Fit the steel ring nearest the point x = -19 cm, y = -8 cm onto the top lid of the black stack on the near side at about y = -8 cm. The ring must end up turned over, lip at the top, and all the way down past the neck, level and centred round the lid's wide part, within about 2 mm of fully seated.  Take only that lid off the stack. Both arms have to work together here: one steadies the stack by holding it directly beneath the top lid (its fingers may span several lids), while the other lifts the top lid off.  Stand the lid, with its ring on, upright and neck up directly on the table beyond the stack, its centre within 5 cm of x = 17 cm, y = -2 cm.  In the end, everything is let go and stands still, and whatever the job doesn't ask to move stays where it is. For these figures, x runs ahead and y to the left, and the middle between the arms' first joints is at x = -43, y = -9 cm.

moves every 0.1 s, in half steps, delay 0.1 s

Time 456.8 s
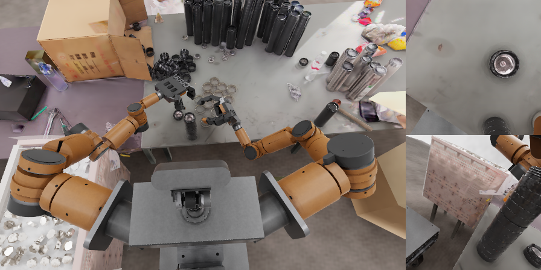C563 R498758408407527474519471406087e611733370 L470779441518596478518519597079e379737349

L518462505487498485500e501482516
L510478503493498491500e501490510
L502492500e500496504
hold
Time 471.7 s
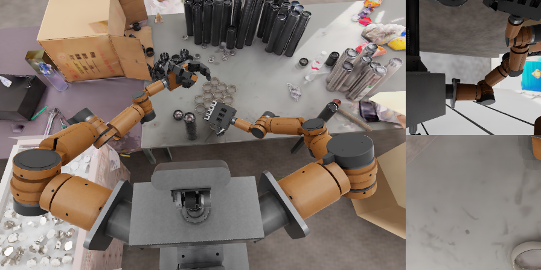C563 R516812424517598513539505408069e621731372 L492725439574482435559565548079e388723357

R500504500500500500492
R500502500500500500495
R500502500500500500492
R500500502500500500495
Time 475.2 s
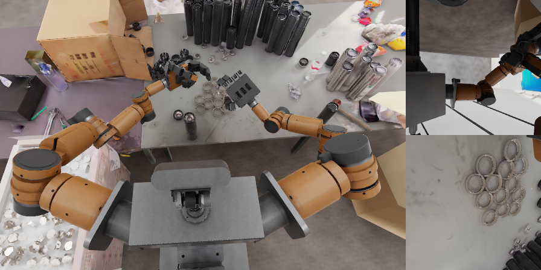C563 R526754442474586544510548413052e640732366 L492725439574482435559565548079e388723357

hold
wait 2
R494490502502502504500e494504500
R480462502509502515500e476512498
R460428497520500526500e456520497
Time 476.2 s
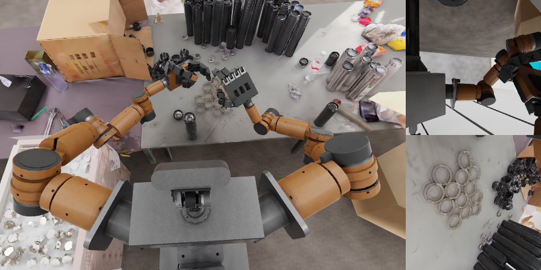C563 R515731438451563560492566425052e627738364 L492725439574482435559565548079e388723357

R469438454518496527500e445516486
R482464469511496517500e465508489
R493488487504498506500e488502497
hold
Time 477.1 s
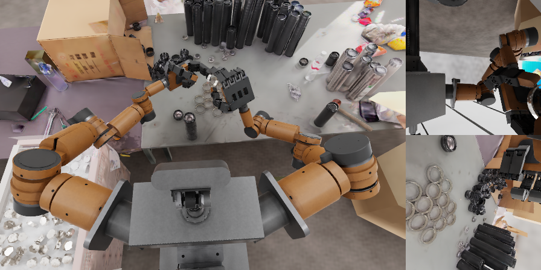C563 R510720430440546565482572432052e616741362 L493724439574482435558565548079e388723357

L559472458e511506493
L530486476e506502496
L506500494
hold
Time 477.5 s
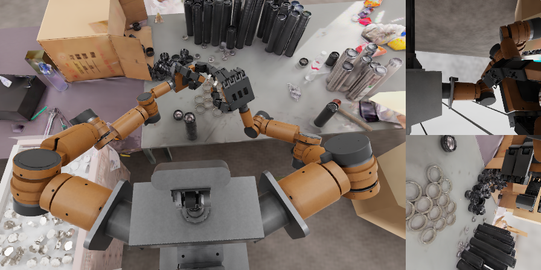C563 R510720430440546565482572432052e616741362 L501720433574482435559565548079e389724356

hold
hold
L502498498
L504496496
L506496494
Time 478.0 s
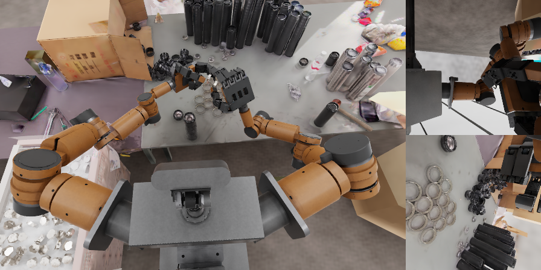C563 R510720430440546565482572432052e616741362 L502720433574482435559565548079e389724356

L506498494
L504498496502502500500
L504498498
L504498498
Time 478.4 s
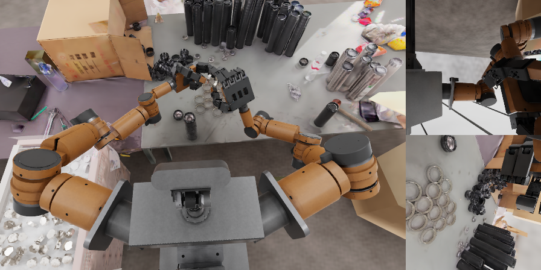C563 R510720430440546565482572432052e616741362 L503720432573482434559565548079e390724356

L504498496
L504498496
L502498498
L502498498
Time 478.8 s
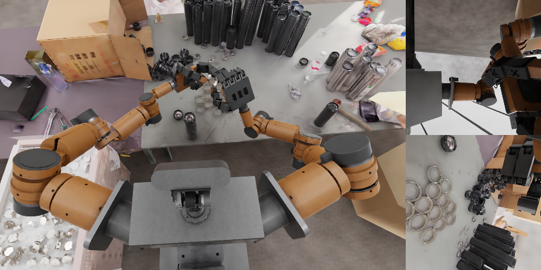C563 R510720430440546565482572432052e616741362 L504719432573482434559565548079e390724356

L504500498
L504500498
L504498500
hold
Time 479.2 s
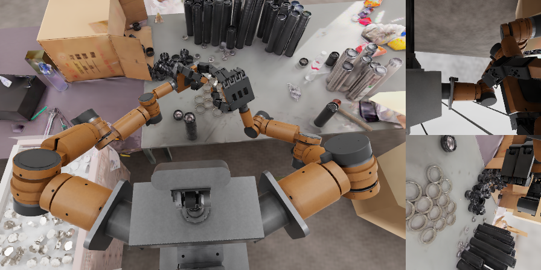C563 R510720430440546565482572432052e616741362 L504719431573482434559565548079e391724356

L502498500500500498490
L504500502500500500490
L504500502e502490504
L502498502500500500493
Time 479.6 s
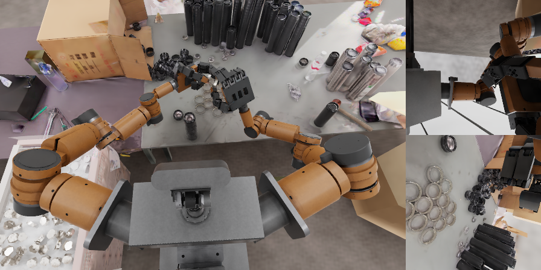C563 R510720430440546565482572432052e616741362 L505719432573482434559565548068e392724356

L502500500500500500492
L500500500500500500488
L500500500500500500490
hold
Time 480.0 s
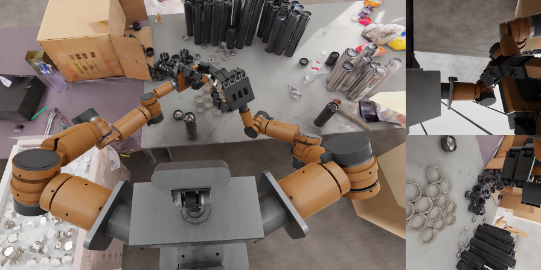C563 R510720430440546565482572432052e616741362 L505719432573482435559565548052e392723356

hold
hold
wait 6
R500500500500500500517
R500502500500500500517
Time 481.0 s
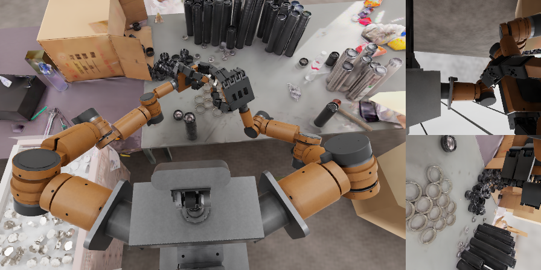C563 R510720430440546565482572432052e616741362 L505719432573482434559565548050e392723356

R502504498500500500522
R502504498500500500516
R502504498500500500505
R502502498
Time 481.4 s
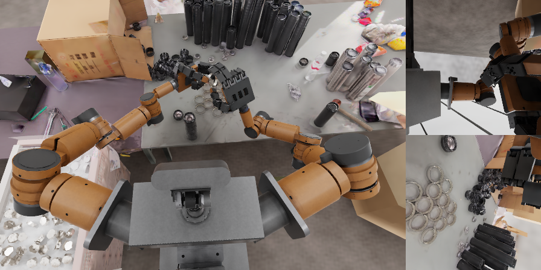C563 R510721430440546565482572432085e616741361 L505719432573482435559565548050e392723356

R502500498
R504498498
R504498496
R504500496
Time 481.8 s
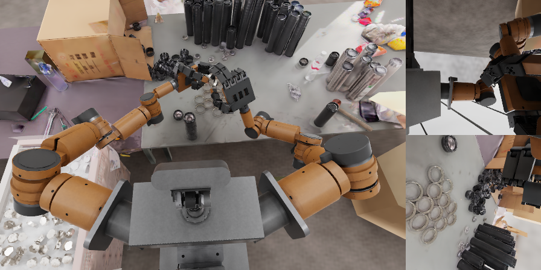C563 R511720430440546565482572432085e617741361 L505719432573482435559565548050e392723356

R504500498
R504500498
R504500496
R504500496
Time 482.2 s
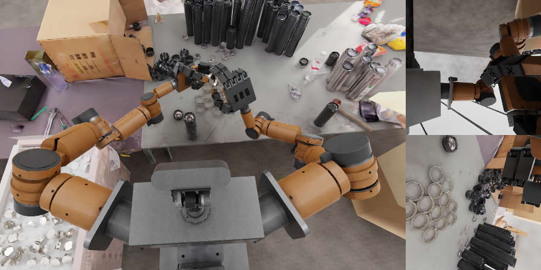C563 R512720429440546565482572432085e618741361 L505719432573482435559565548050e392723356

R504498498
hold
hold
hold
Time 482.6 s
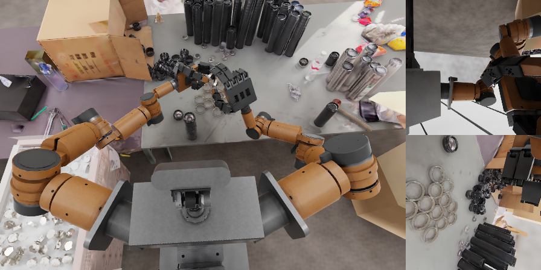C563 R512720429440546565482572432085e620742361 L505719432573482435559565548050e392723356

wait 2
R508498495e512502499
R532490480e541504491
R555480464e569506483
R566474455e582502478
R562472454e576498480
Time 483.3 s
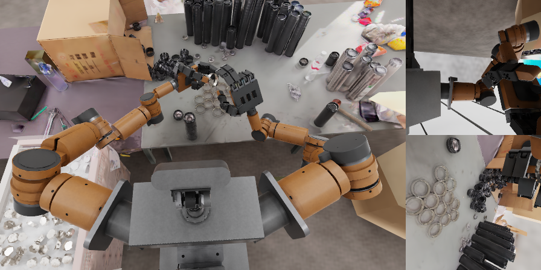C563 R520717423440546565482572433085e629742359 L505719432573482435559565548050e392723356

R540478469e551498486
R515490487e521498494
R504498498
hold
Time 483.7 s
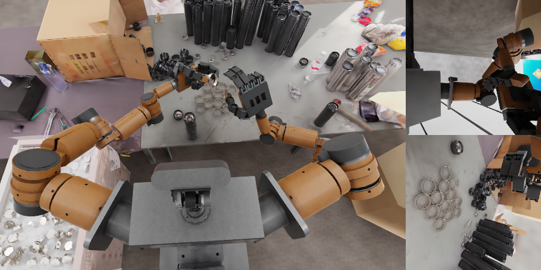C563 R527713418440546565482572433085e638742356 L505719432573482435559565548050e392723356

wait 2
L500504500e502502498
L498514498508500505500e500504498
L496528496515500513500e496506498
L494540494519502517500e494510496
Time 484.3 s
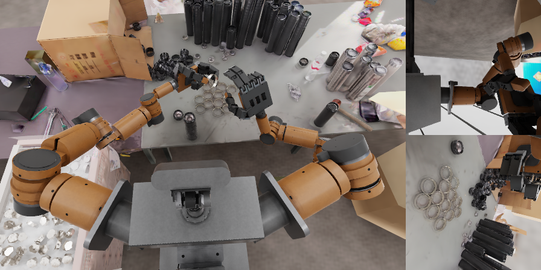C563 R527713418440546565482572433085e638742356 L505721431574488434557564551050e392723356

L490554495524502524500e494512494
L486562497528502526500e492514493
L480570499534502531500e490516493
L476576502534502533500e489518491
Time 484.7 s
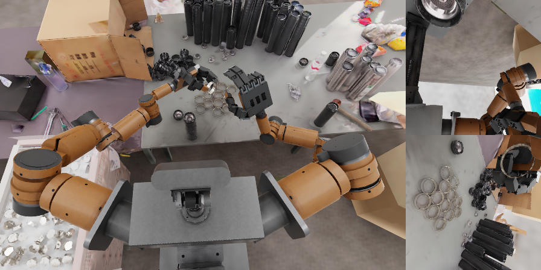C563 R527713418440546565482572433085e638742356 L503734430572516433545562564050e391726354

L469582506536502535500e489518491
L463582509538502535500e489518491
L459580513537504537500e489516491
L457578515535504537500e491516491
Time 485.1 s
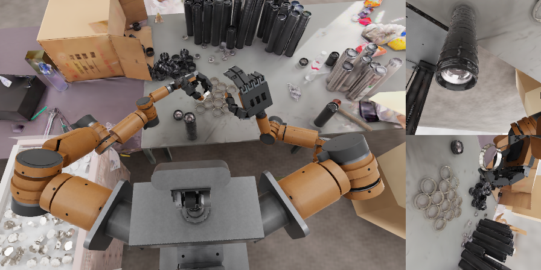C563 R527713418440546565482572433085e638742356 L496752432561554442531551580050e388729353

L454572519536502535500e489516491
L454564519532504532500e489514491
L456556519528504530500e492512493
L458548521526502526500e492512493
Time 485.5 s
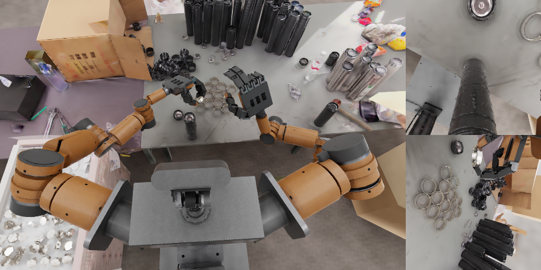C563 R527713418440546565482572433085e638742356 L486767436541581458522535591050e386732351

L465538515520502522500e492510493
L475526510513502515500e494506496
L485514507507500509500e498504498
L494506502e500502498
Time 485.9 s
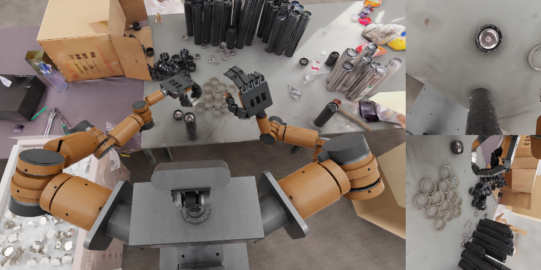C563 R527713418440546565482572433085e638742356 L479774439528591470519526595050e385734350

hold
hold
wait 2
L498504500502502502500e502500500
L490520501508502507500e500508494
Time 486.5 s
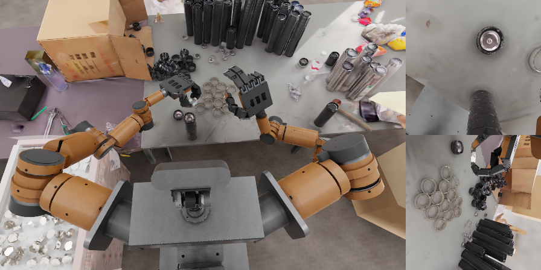C563 R527713418440546565482572433085e638742356 L479774439527592471518525595050e385735349

L478538500513502513500e499516484
L468552496517502519500e496524478
L458560497520502524500e494528471
L452564496522504526500e496530468
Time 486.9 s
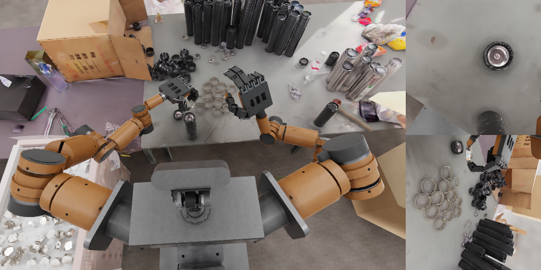C563 R527713418440546565482572433085e638742356 L473783439514597482518515597050e384738346

L448566498522504526500e497530466
L446562500522502526500e495528465
L448554498520502526500e494526467
L456544497516502521500e494522471
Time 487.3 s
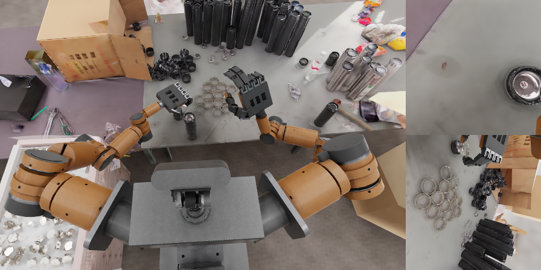C563 R527713418440546565482572433085e638742356 L461796440493600500519501598050e384744339

L464532499515502517500e496516478
L480518499507500509500e497510486
L492506497e498504494
hold
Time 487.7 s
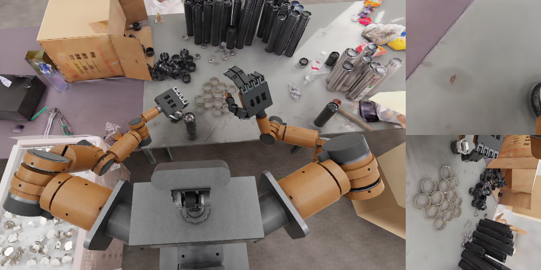C563 R527713418440546565482572433085e638742356 L455802440483598508519495598050e383747335

hold
hold
hold
L504508500
L506516500
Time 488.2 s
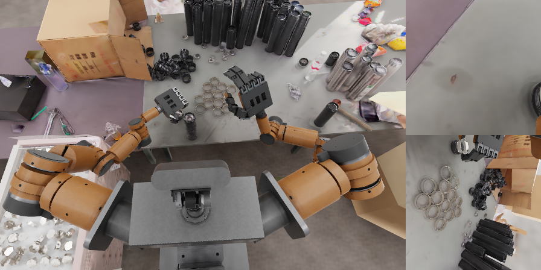C563 R527713418440546565482572433085e638742356 L455802439483598509519495598050e383747335

L504512498
L502512498
L502516500
L502510500
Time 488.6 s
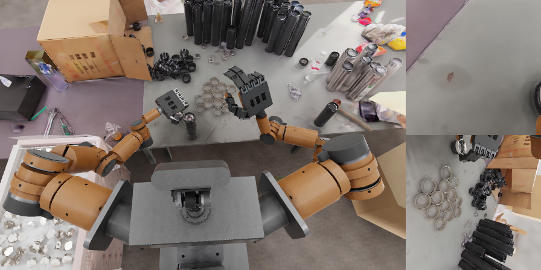C563 R527713418440546565482572433085e638742356 L456805439483598509519495598050e386747334

L500504500
L496504500
L500504498
L502504496
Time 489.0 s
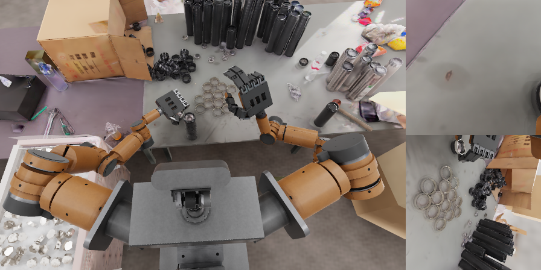C563 R527713418440546565482572433085e638742356 L456806439483598509519495598050e388747334

L504504500
L504504504
L502502504
L498502504
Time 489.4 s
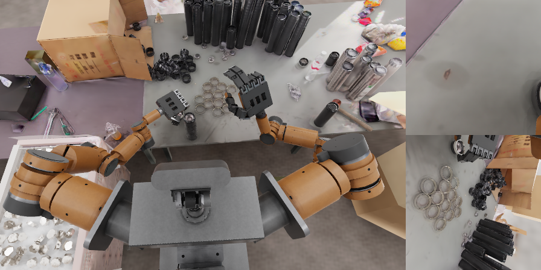C563 R527713418440546565482572433085e638742356 L456808440483598508519495598050e389746334

L496502500
L496502496
L500502496
L502502498
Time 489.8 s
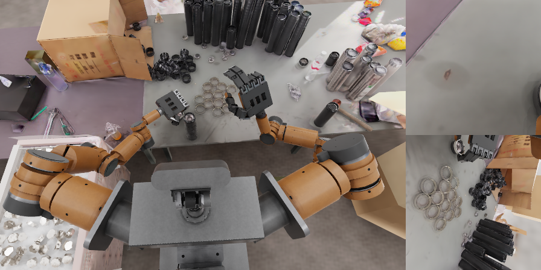C563 R527713418440546565482572433085e638742356 L456808439483598508519495598050e389746334

L502502500
L504502502
L502502502
L498500502
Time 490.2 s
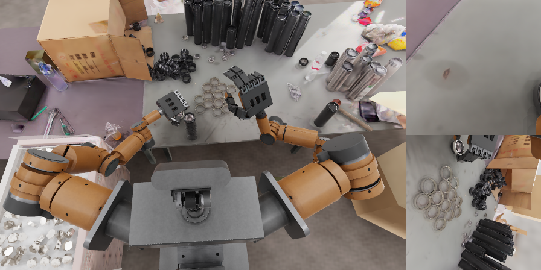C563 R527713418440546565482572433085e638742356 L456808439483598508519495598050e389746334

L496500502
L496502498
L500502496
L502502496
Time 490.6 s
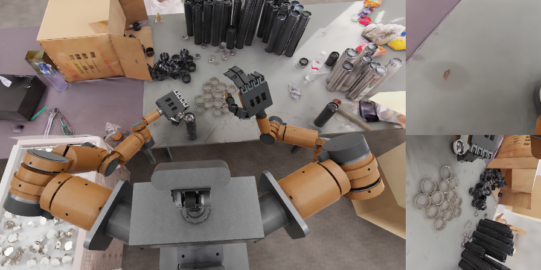C563 R527713418440546565482572433085e638742356 L456809439483598508519495598050e389746334

L504500500e496496506
L504500502e497494510
L500500504
L498502504
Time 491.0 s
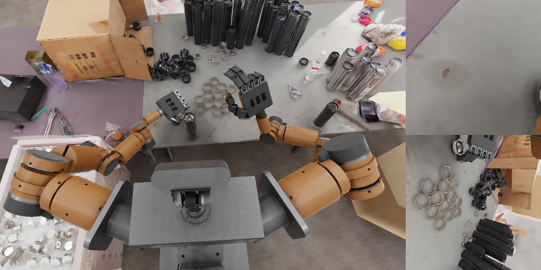C563 R527713418440546565482572433085e638742356 L456809439483598508519495598050e389746335

L496502500
L496500498
L500502496
L502502496
